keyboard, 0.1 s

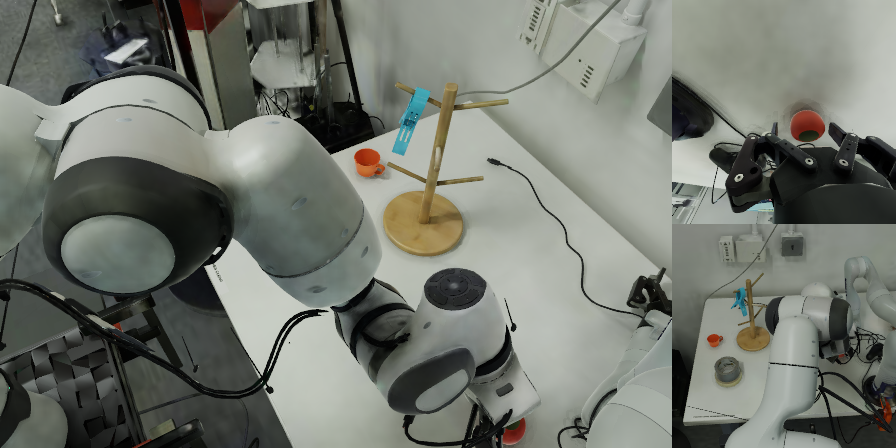R 259 837 266, 36 92 -16, 39 1 92, 87. Camera 865, 0 78 62, 100 0 0

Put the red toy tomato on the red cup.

-
